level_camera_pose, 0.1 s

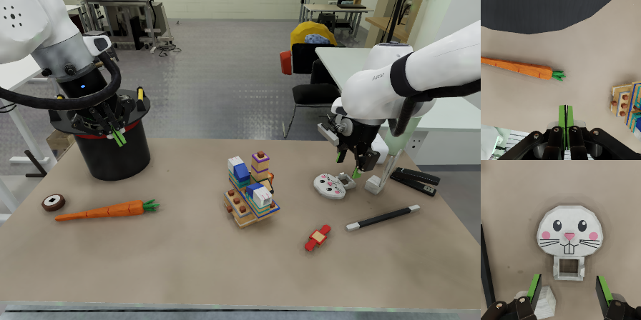R 320 497 593, -3 100 -1, -34 0 94, 66. L -267 340 500, 22 97 7, 84 -23 49, 0. Camera 562, 1 62 78, 100 -1 0
R580624398497600499466500594066 L433585375522597507584477549000

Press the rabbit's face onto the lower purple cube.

R580626399500600500466500594066
